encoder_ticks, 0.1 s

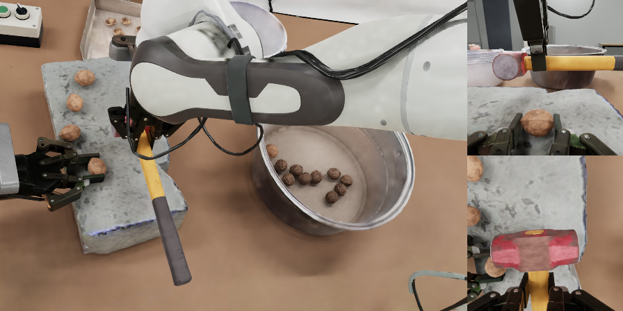R joints 53 21 -7 -106 13 124 29, 405 -46 169, -11 7 -99, 19 -98 -9, 25. L joints -95 40 49 -143 -154 96 150, 383 36 111, 23 -96 -16, -97 -24 0, 40. Camera -18 11 847, 49 -28 -83, -12 -96 25
2648,2284,1972,844,2196,3461,2374,25,972,2508,2603,426,300,3136,3755,40

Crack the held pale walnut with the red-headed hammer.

2669,2349,1954,905,2131,3462,2399,0,972,2515,2602,433,299,3152,3751,0
